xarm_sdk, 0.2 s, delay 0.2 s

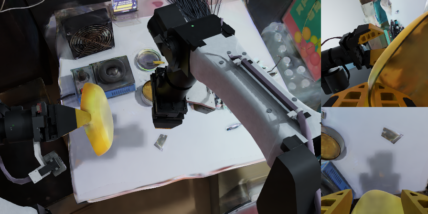R 257 -42 134, -2 20 -98, -100 -4 2, 51. L 214 107 180, 20 -96 -18, 31 23 -92, 4. Camera -5 3 711, 42 -7 -91, -3 -100 7
right.set_servo_cartesian([256.9, -42.0, 134.3, 179.1, 11.6, -88.2])
right.set_gripper_position(457)
left.set_servo_cartesian([213.5, 107.3, 180.2, -100.9, 20.0, -172.2])
left.set_gripper_position(32)

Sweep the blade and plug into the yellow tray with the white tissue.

right.set_servo_cartesian([256.9, -42.0, 134.3, 179.1, 11.5, -88.2])
right.set_gripper_position(453)
left.set_servo_cartesian([213.5, 111.4, 179.6, -102.5, 24.1, -173.7])
left.set_gripper_position(0)
